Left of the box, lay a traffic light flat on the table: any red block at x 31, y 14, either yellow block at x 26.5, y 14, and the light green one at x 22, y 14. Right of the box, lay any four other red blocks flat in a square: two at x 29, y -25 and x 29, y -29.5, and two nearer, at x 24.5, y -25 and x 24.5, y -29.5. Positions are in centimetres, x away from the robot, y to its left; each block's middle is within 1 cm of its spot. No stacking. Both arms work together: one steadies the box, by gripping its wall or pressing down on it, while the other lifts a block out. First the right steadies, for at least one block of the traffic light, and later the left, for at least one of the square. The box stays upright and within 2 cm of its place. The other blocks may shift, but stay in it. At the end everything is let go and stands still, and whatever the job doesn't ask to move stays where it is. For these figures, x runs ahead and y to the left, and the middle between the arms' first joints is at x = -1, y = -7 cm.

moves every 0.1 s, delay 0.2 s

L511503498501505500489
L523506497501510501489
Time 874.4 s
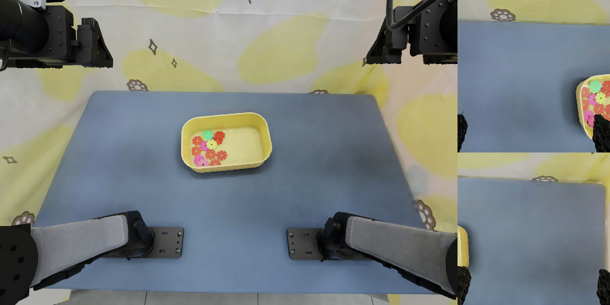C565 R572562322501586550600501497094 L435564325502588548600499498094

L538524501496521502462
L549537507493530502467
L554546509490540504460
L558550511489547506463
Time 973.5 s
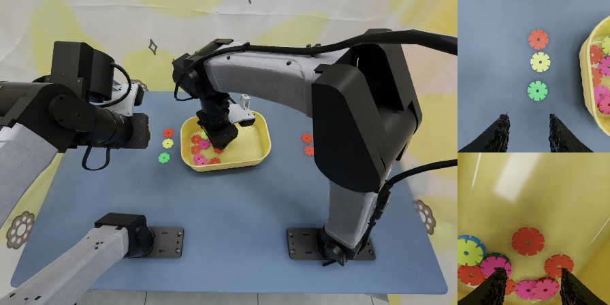C565 R492625316501600497548497412042 L447603309499591541600502499032

hold
R499498501
R499498501
R499508502500499501500
R499517502498499503500
R501521505500499501500
R502520508501499500500
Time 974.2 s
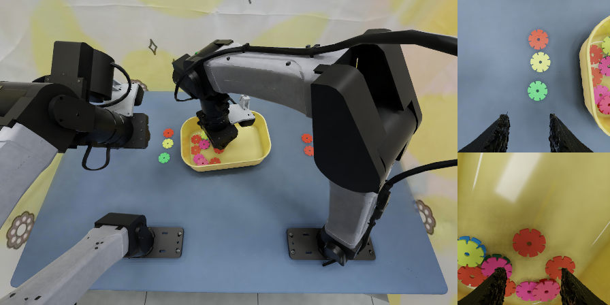C565 R492627316501600498548498412042 L447603309499591541600502499032

R500516508
R500512507
R499509504
R497507501501500500500
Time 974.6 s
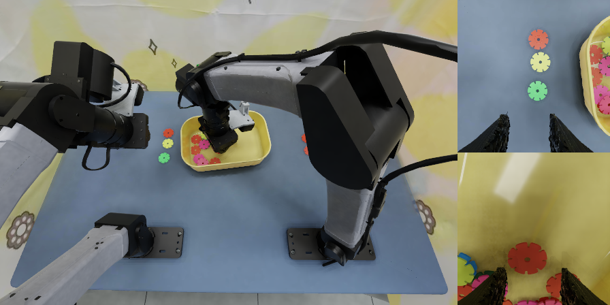C565 R492632316501600498548498412042 L447603309499591541600502499032

R498505501
R500504502
R500504502
R501504501
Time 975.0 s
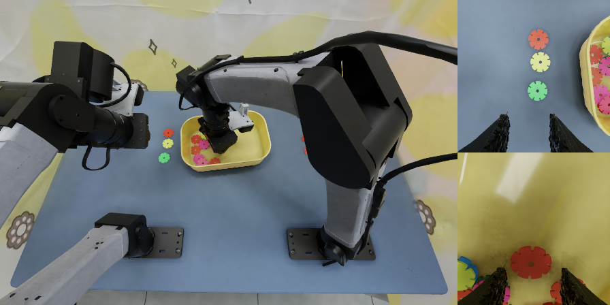C565 R492633317500600499548499412042 L447603309499591541600502499032

R501503501
R501503501
R501503501
R501503501
R501503501
R501503501
R501503501
R501502501
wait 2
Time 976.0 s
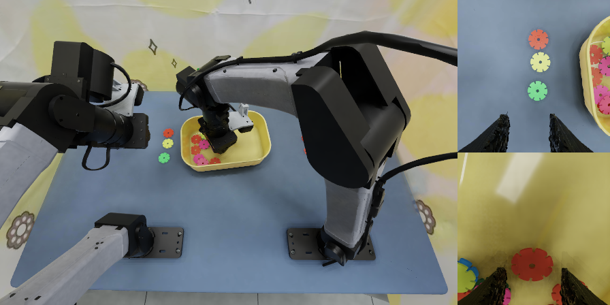C565 R492633317501600499548498412042 L447603309499591541600502499032

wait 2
R500504501
R499508501
R499510501
R500510500
R499508501
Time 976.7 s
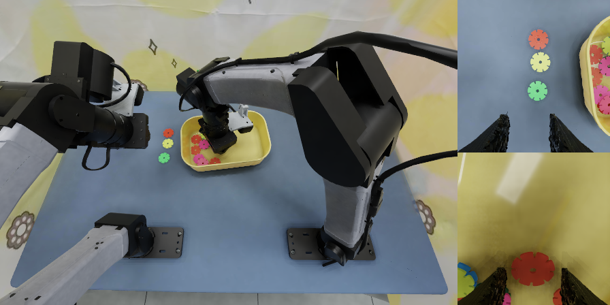C565 R492635317501600498548498412042 L447603309499591541600502499032

R499508501
R499509501501500501495
R499509501501500500495
R500509499500500500494
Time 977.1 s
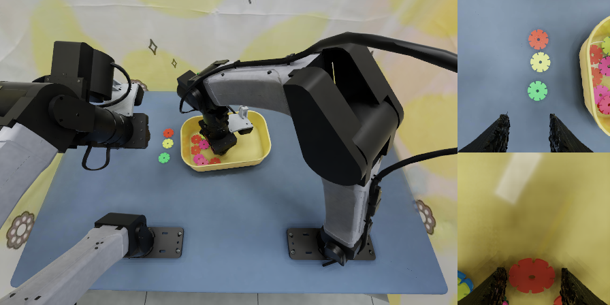C565 R492636317501600499548498412040 L447603309499591541600502499032

R501509498500500500494
R501509498499500500494
R501509497499500500494
R501509497499499500494
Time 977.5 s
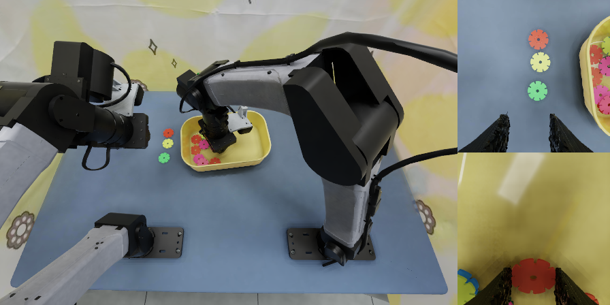C565 R491636318501600500548500412033 L447603309499591541600502499032

R501509497499500500495
R500492498500499501495
R499477499501499502507
R499468499
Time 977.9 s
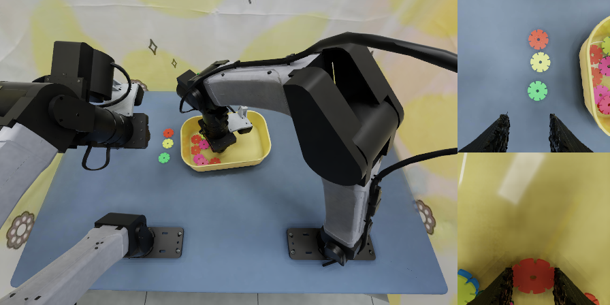C565 R491636318501600500548500412032 L447603309499591541600502499032

R499459498
R500444498502499503500
R500433499502499503500
R502423497502499503500
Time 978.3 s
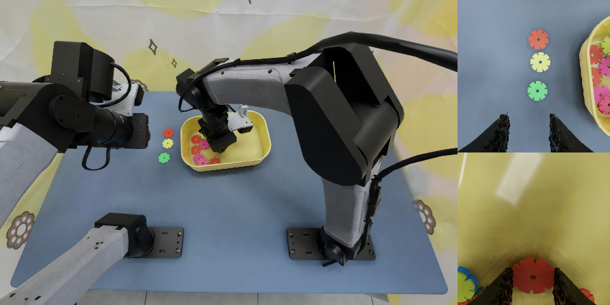C565 R491633318502600499548498412032 L447603309499591541600502499032

R504420495
R508436491
R510452489
R511482489498500498500
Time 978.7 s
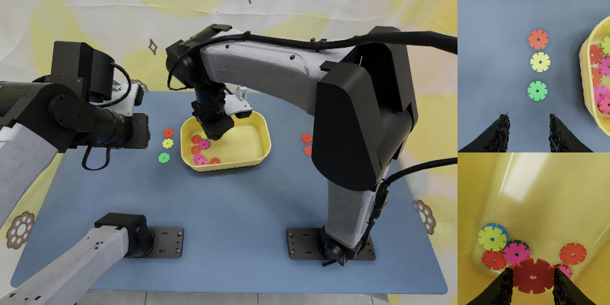C565 R489616320498600502548503412032 L447603309499591541600502499032

R508503493497500497500
R505503495
R504502496
R502498498
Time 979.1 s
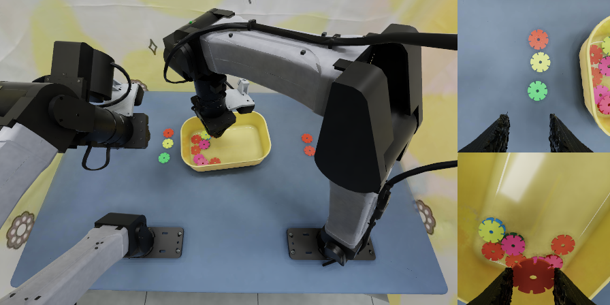C565 R491615318501600499548499412032 L447603309499591541600502499032

R502498499
R502498499
R501498499
R501498499
R501498499
R501498499
R502498499
R501498499
R501498499
R501498499
R513490503502499502500
R525483507503499504500
R542483509504500504500
R554478514506500505500
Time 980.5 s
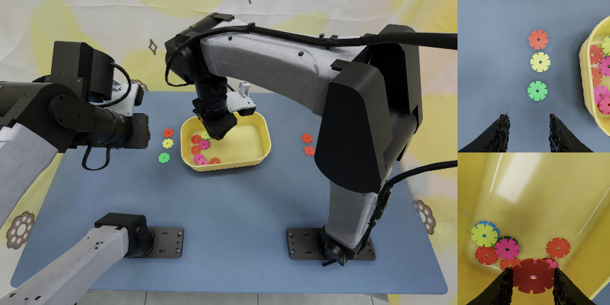C565 R494617317503600497548496412032 L447603309499591541600502499032

R562479515506500505500
R565483515506499504500
R568487515505499503500
R569488514505498503500
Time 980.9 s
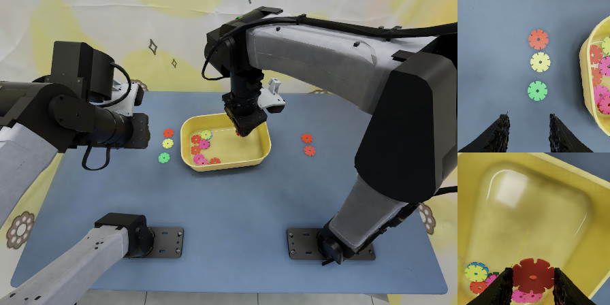C565 R514614320502600498541497409032 L447603309499591541600502499032

R568489515506498503500
R567490514506497502500
R552509512504496504500
R539528509502494505500
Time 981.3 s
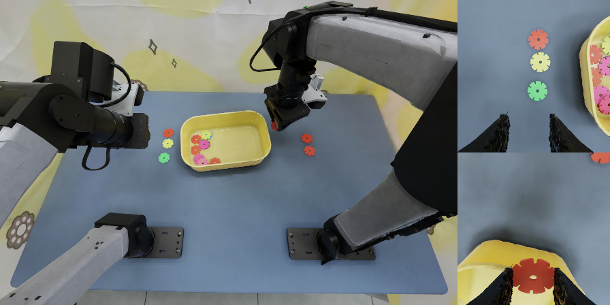C565 R538615324501600497534497406032 L447603309499591541600502499032

R519539506502493505500
R505541509504493505500
R496537512505494505500
R494532513506495505500
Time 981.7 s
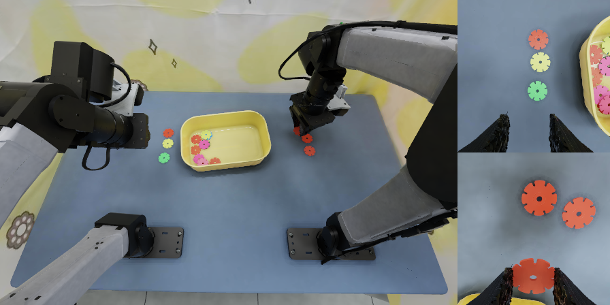C565 R550626323501600494534494406032 L447603309499591541600502499032

R495522513506497503500
R496516512506498501500
R496508511505498501500
R496503508504498501500
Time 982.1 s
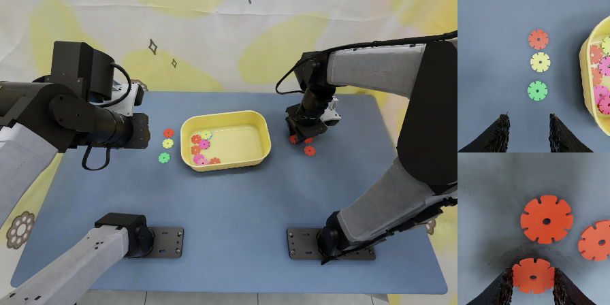C565 R550635324501600496536496407032 L447603309499591541600502499032

R497500506503498501500
R497500504
R497500503
R497500503
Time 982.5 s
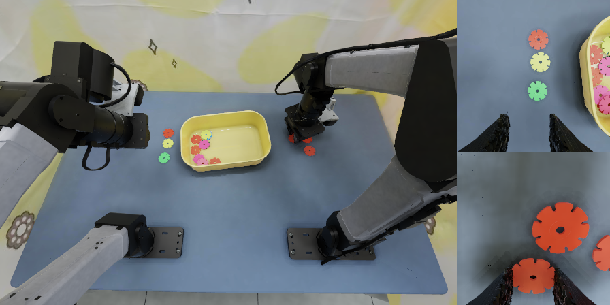C565 R550636326501600498536498407032 L447603309499591541600502499032

R497500502
R497500502
R497500502
R497500502
R497500502
R498500502
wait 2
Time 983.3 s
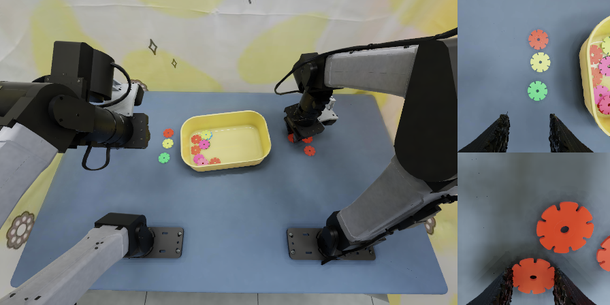C565 R549636326501600499536499407032 L447603309499591541600502499032

hold
hold
R499500500500499500514
R499500500500499500509
hold
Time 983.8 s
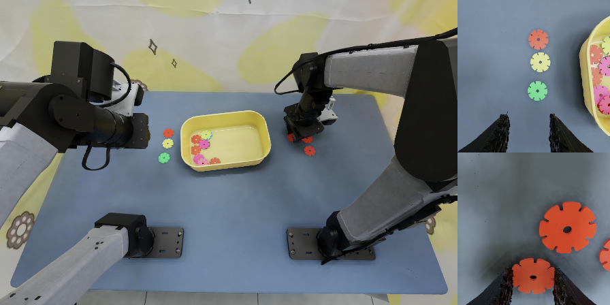C565 R549636326501600499536499407037 L447603309499591541600502499032

hold
R499490502502499501500
R499480504503499501500
R499470503503500501500
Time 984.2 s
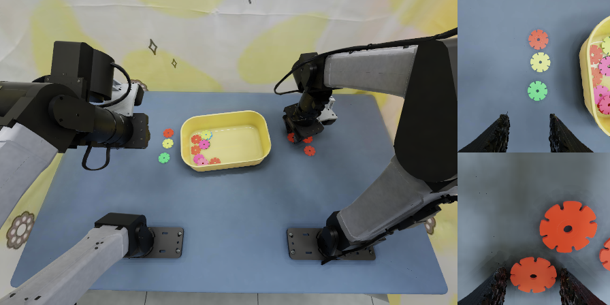C565 R549636326501600499536499407042 L447603309499591541600502499032

R499460503503500501500
R498440502503494503495
R496426499503488506495
R478425489501477506494
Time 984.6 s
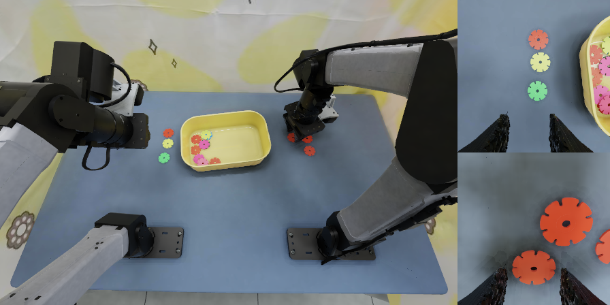C565 R549631327500600500538500407039 L447603309499591541600502499032

R460432477498468506494
R441466467493461505494
R432495463490457505494
R430505467492456505494
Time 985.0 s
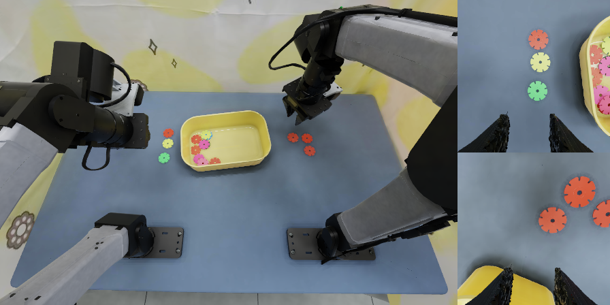C565 R538614327498600502562503422031 L447603309499591541600502499032

R429505474494456505494
R432504473493457504494
R433500473492457504494
R438500473492461503494
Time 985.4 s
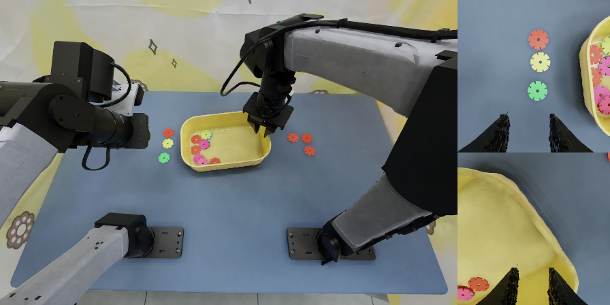C565 R515618317497600493592500460023 L447603309499591541600502499032

R442502474492465502494
R448505479494472503494
R451506484497477505494
R470513485496485503495
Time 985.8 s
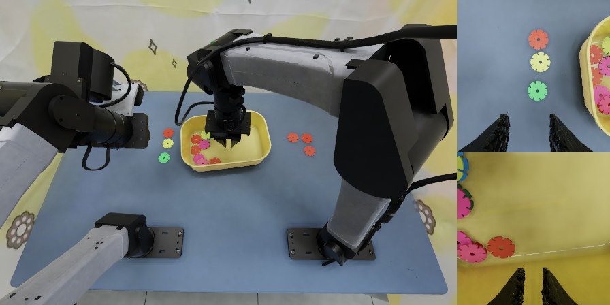C565 R494622310500599488600500499014 L447603309499591541600502499032

R484519485496490502500
R495518492498497501500
R501517497501501499500
R500511500
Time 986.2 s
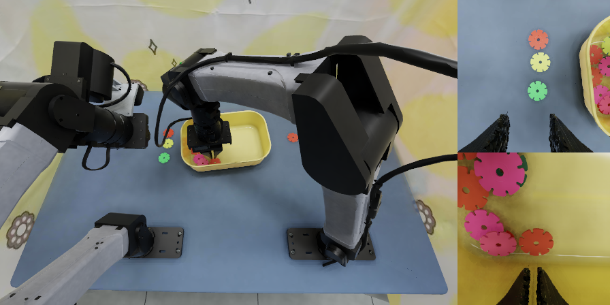C565 R488628306502599486599500513009 L447603309499591541600502499032

R497505501
R497502502
R499502501
hold
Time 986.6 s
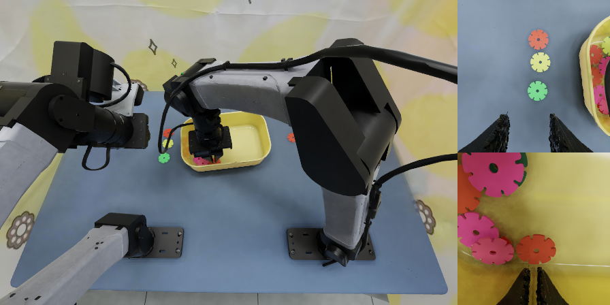C565 R488630305502599486599500514009 L447603309499591541600502499032

hold
hold
hold
hold
hold
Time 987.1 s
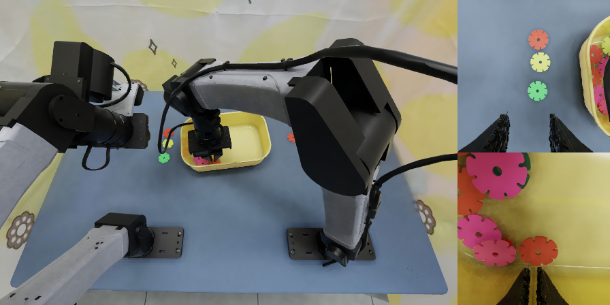C565 R488630305502599486599500513009 L447603309499591541600502499032

hold
hold
hold
R500502500
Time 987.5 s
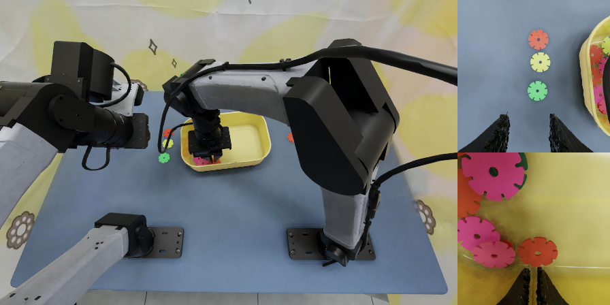C565 R488631305502599486599500512009 L447603309499591541600502499032

R500505500
R499508501
R499510501
R498510501
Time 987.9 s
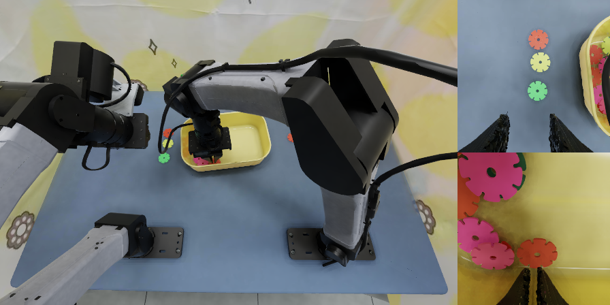C565 R488632305503599486599499512009 L447603309499591541600502499032

R499510500
R498509500
R498508501
R501501507502499503500
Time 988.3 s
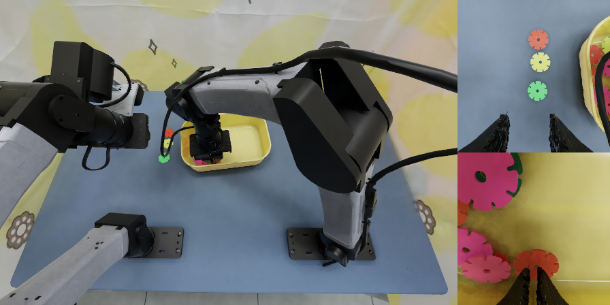C565 R489635305503599486599499512009 L447603309499591541600502499032

R505498512503498505500
R509497513503498505500
R511497513503498504500
R514497514502499503500
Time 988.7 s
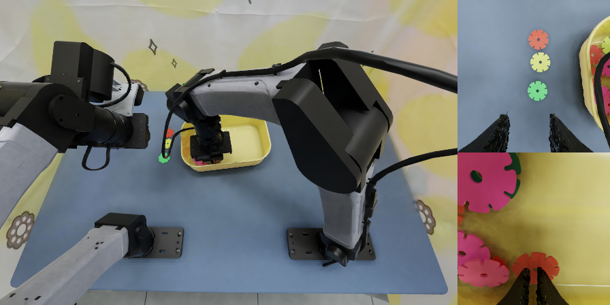C565 R489636305502599486599500512009 L447603309499591541600502499032

R516497514502499502500
R517498513502498502500
R518498513502498501500
R519498512502498501500
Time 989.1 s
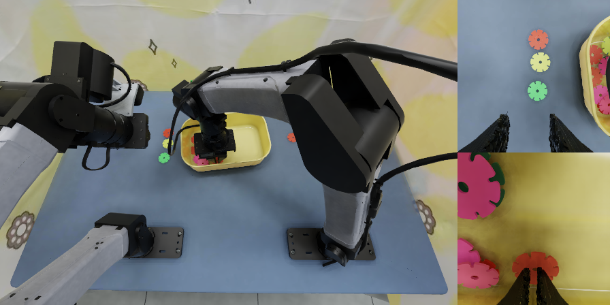C565 R491635307500599487599502512008 L447603309499591541600502499032

R520498512
R517498510
R513498508
R509486506
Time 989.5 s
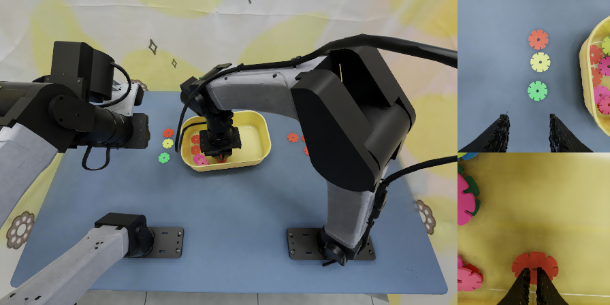C565 R494635309499599487599503512008 L447603309499591541600502499032

R508474505
R503465501501500499500
R495457497
R491454499507500502522
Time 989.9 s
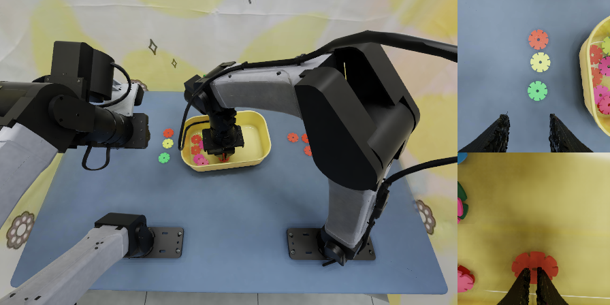C565 R496635309501599486599501512008 L447603309499591541600502499032

R493455500513501504522
R496458499514501504524
R498461500513501503513
R499484501507502501507
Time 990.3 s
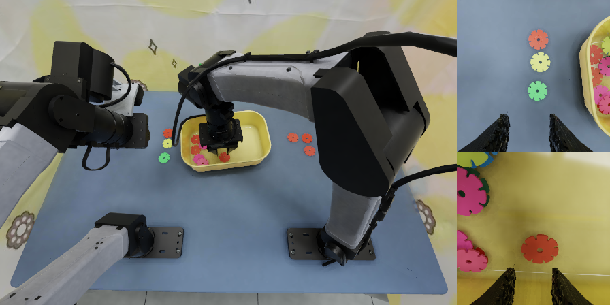C565 R494626310500600495599501513035 L447603309499591541600502499032

R501505499502502498500
R500507498
R497503500
R494500501
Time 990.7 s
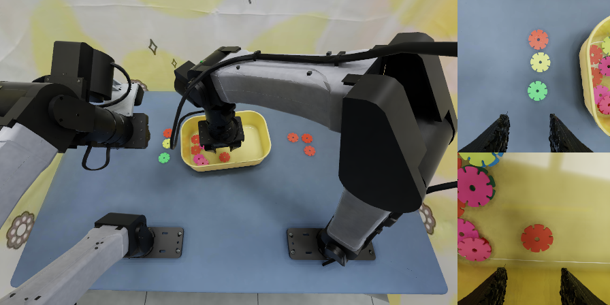C565 R496625310502600499599499512042 L447603309499591541600502499032

R494499501
R494499501
R495499500
R495499500
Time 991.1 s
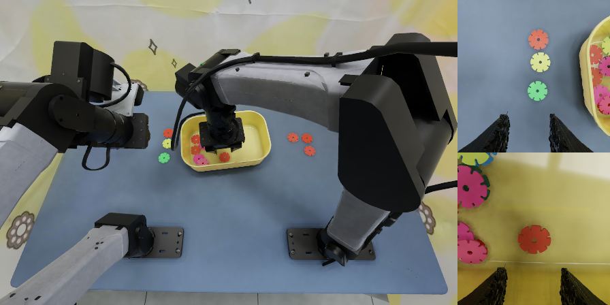C565 R495625310501600499599499512042 L447603309499591541600502499032

R495499500
R495499500
R495499500
R495499500
R496499501
R497499501
R498499502
R498499502
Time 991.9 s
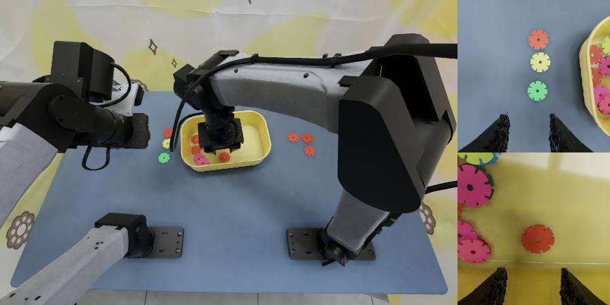C565 R495625310501600499599499512042 L447603309499591541600502499032

R498499502
R498499502
R498499501
R498498501
R498498501
R498498501
R501505504500499501507
R504511507500498501507
R505516507
R506518505
R505516505
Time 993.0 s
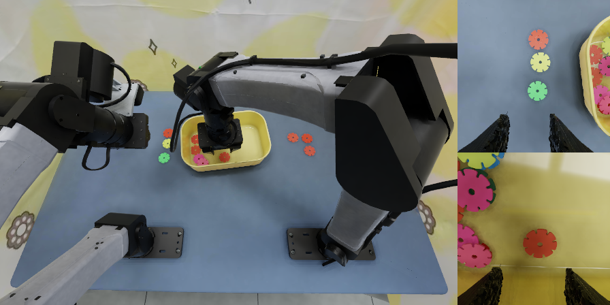C565 R495627310501600500599499512048 L447603309499591541600502499032

R504514506
R503512505
R503511505
R503510504
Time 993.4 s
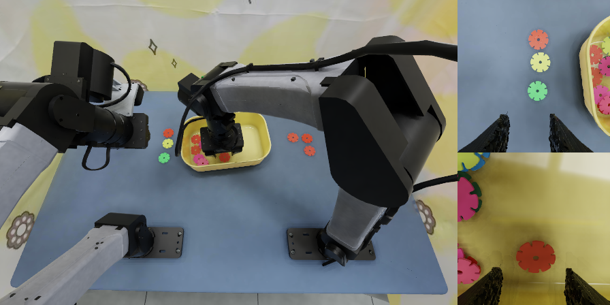C565 R495632310501600500599499512048 L447603309499591541600502499032

R503509503
R501509500498499502500
R499509498497499503500
R499510498497499503500
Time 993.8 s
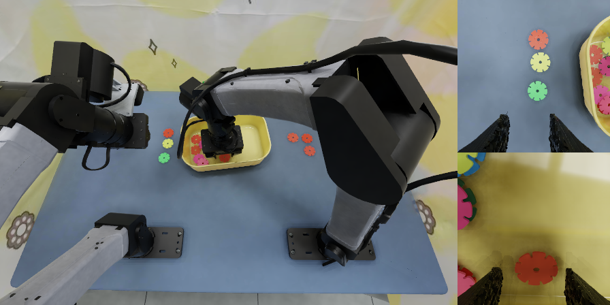C565 R495634311501600500599499512048 L447603309499591541600502499032

R499510498497499503500
R500508498497499503495
R500507498497499502495
R501507497496499502494
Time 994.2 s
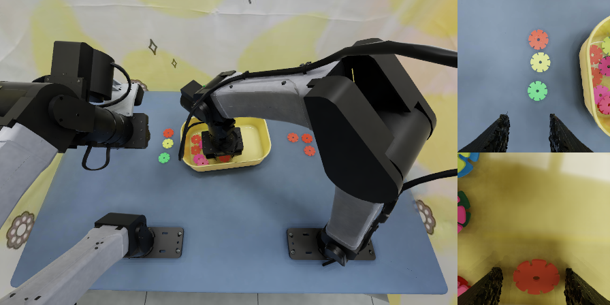C565 R495636311501600500599499512047 L447603309499591541600502499032

R502507497496499502494
R502507497496499502494
R501507497496499502494
R501507496496498502494
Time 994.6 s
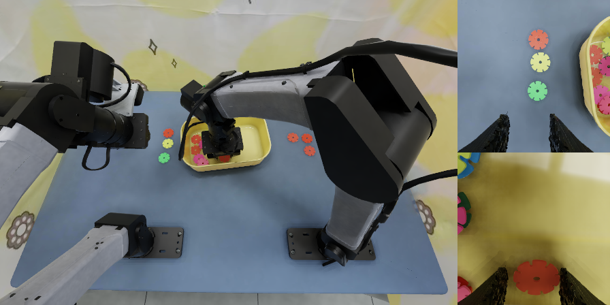C565 R495636311501600500599499512039 L447603309499591541600502499032

R501507496496498502494
R500493497498498503494
R499479498499498504494
R499470500499498505494
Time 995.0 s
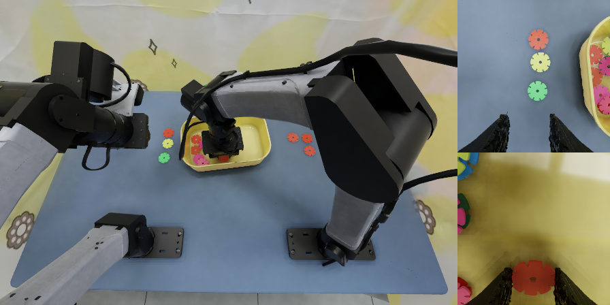C565 R495636311500600500599499512032 L447603309499591541600502499032

R498461502499498505495
R500446507501498504507
R504436511503498502500
R507434509500498500500
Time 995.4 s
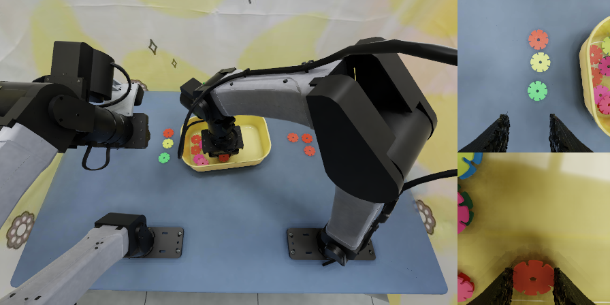C565 R494632312500600500599500512032 L447603309499591541600502499032

R511438505497498498500
R514452500496498497500
R516467495496498496500
R513489490496499496500
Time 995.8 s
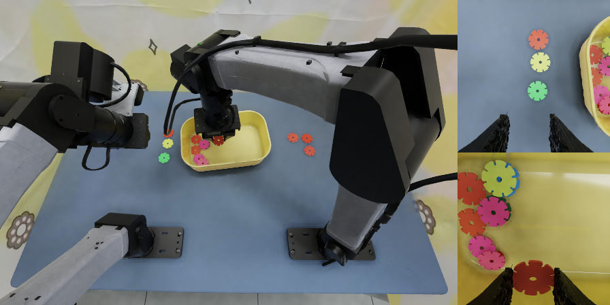C565 R492616317497600503599503512032 L447603309499591541600502499032

R508500490497499497500
R505500493
R506500495
R505498497
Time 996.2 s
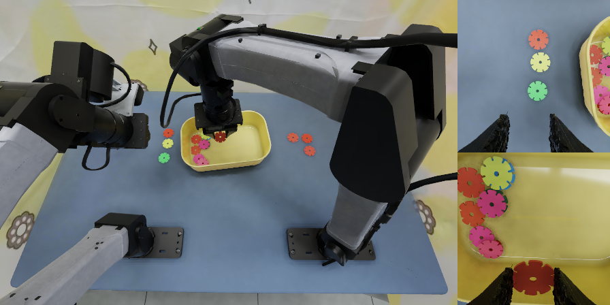C565 R494615316500600500599500512032 L447603309499591541600502499032

R504497497
R504497497
R504497497
R504497497
R504497497
R504497497
R504497497
R504497497
R504497497
R503497498
R502497499
R502496499
